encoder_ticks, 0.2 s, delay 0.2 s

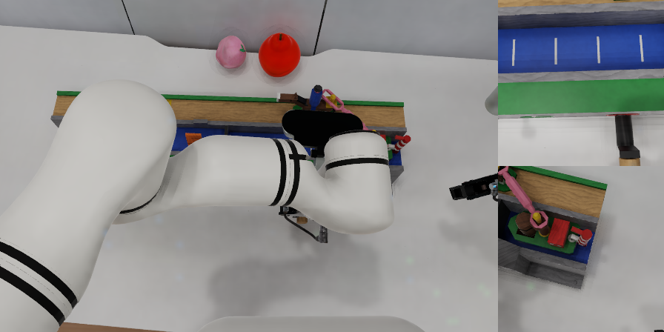R joints 65 43 -165 -105 91 44 35, 342 -275 171, 20 7 -98, 33 -94 0, 39. L joints -92 -116 149 56 110 72 95, 316 -35 82, 17 5 -98, 4 -100 -4, 16. Camera 112 40 771, 38 2 -93, 6 -100 0
2787,2540,169,855,3084,2543,2442,39,1001,730,3741,2690,3305,2872,3127,16

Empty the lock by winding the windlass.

2787,2540,169,855,3084,2543,2442,39,954,643,3728,2540,3296,2828,3180,1
